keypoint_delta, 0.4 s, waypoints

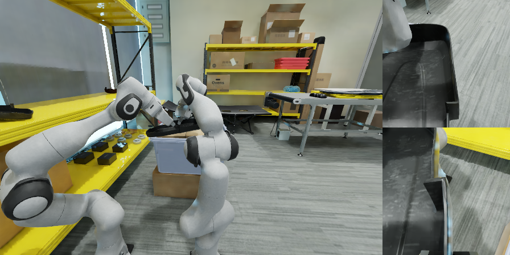R -77 273 901, -38 87 -32, -37 18 91, 5. L -104 221 746, 63 71 32, 40 7 -91, 48. Camera 943, 0 32 95, 100 0 0

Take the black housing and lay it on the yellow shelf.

R500500500499501504502499496 L536529515507495498500499505
